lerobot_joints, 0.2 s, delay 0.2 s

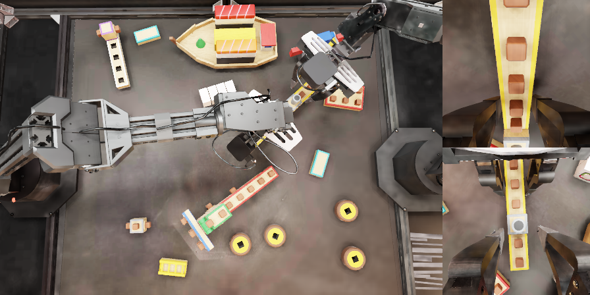R joints -46 1 29 33 61 -106, 172 -170 99, -33 38 -87, 75 66 0, 39. L joints 8 48 -34 11 65 143, 126 -123 26, 17 -21 -96, 74 67 -2, 31. Camera -29 15 697, 13 0 -99, -1 -100 0
{"right_j1.pos": -46.5, "right_j2.pos": 1.4, "right_j3.pos": 29.4, "right_j4.pos": 32.9, "right_j5.pos": 61.2, "right_j6.pos": -105.6, "right_grip.pos": 66, "left_j1.pos": 7.8, "left_j2.pos": 48.2, "left_j3.pos": -34.3, "left_j4.pos": 10.7, "left_j5.pos": 64.7, "left_j6.pos": 143.2, "left_grip.pos": 53}

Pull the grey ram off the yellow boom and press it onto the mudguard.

{"right_j1.pos": -45.7, "right_j2.pos": 3.2, "right_j3.pos": 31.3, "right_j4.pos": 34.1, "right_j5.pos": 58.1, "right_j6.pos": -107.7, "right_grip.pos": 67, "left_j1.pos": 7.8, "left_j2.pos": 49.0, "left_j3.pos": -33.8, "left_j4.pos": 10.6, "left_j5.pos": 64.4, "left_j6.pos": 143.2, "left_grip.pos": 0}
